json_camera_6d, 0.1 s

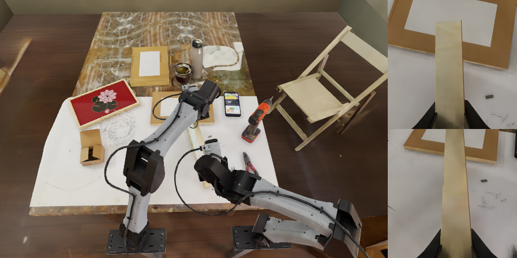R 45 105 810, -22 -33 92, 96 -22 15, 19. L -11 -63 915, -16 0 99, 96 -21 16, 19. Camera 929, 2 -56 -83
{"right": {"position": [0.045, 0.105, 0.810], "rotation": [-0.152, -0.918, -0.367, 0.964, -0.220, 0.151], "gripper": 0.019}, "left": {"position": [-0.011, -0.063, 0.915], "rotation": [-0.211, -0.977, -0.039, 0.964, -0.214, 0.156], "gripper": 0.019}}

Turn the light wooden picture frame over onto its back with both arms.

{"right": {"position": [0.033, 0.097, 0.792], "rotation": [-0.104, -0.919, -0.380, 0.962, -0.190, 0.196], "gripper": 0.000}, "left": {"position": [-0.028, -0.073, 0.893], "rotation": [-0.165, -0.984, -0.060, 0.961, -0.174, 0.215], "gripper": 0.000}}
